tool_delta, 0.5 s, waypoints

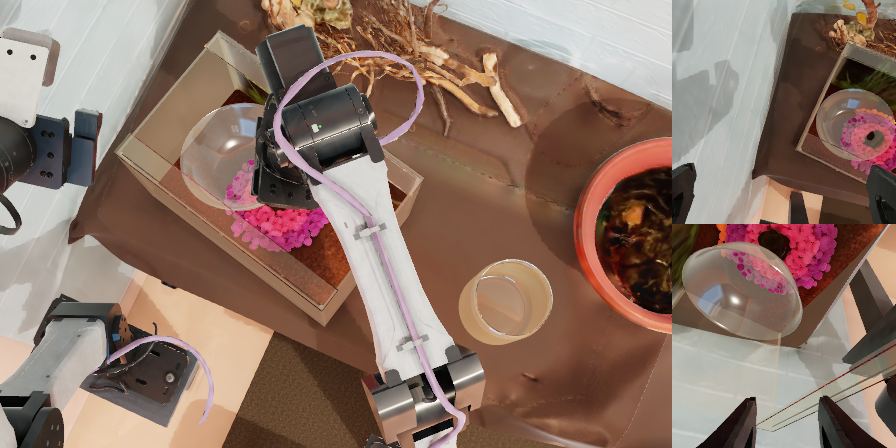R -75 897 248, -36 93 7, -7 5 -100, 31. L -277 762 269, 10 78 62, 98 4 -21, 90. Camera 1156, 0 98 21, 100 0 0

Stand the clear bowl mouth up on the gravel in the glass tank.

done
